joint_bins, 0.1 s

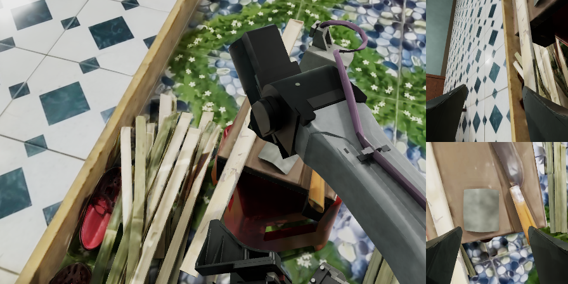R joints 15 102 93 -56 37 47, 408 -163 99, 48 -50 -72, -67 -74 6, 78. L joints -67 69 30 21 -53 47, 253 -27 98, 96 -22 -19, -27 -42 -86, 66. Camera 106 16 602, 52 -7 -85, -13 -99 0

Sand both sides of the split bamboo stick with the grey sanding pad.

128 127 127 129 128 128 230 128 128 128 128 128 128 192
